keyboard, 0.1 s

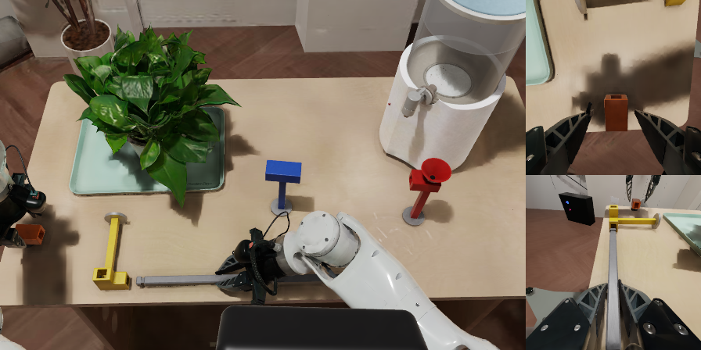R -75 946 393, -77 63 -2, -4 -2 100, 16. L -479 919 488, 0 100 1, -6 1 -100, 63. Camera 965, 0 83 56, 100 0 0

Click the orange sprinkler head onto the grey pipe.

R> x16 L> f3 w1 x3
